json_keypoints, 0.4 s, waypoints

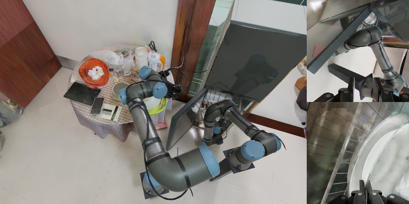R 514 -510 55, 60 -40 -69, 75 -3 67, 4. L 392 53 901, -10 -67 -73, -12 -72 68, 32. Camera -169 366 1786, 53 -14 -84, -25 -97 1
{"right": {"points": [441.8, -462.7, 137.7, 505.3, -509.8, 46.6, 523.4, -510.5, 62.8]}, "left": {"points": [403.8, 134.4, 989.3, 388.8, 34.6, 919.3, 395.4, 72.4, 883.5]}}

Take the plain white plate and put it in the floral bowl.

{"right": {"points": [437.5, -459.8, 142.8, 495.8, -506.7, 47.1, 523.9, -507.7, 72.1]}, "left": {"points": [403.8, 134.4, 989.4, 388.9, 34.8, 919.2, 395.3, 72.2, 883.8]}}
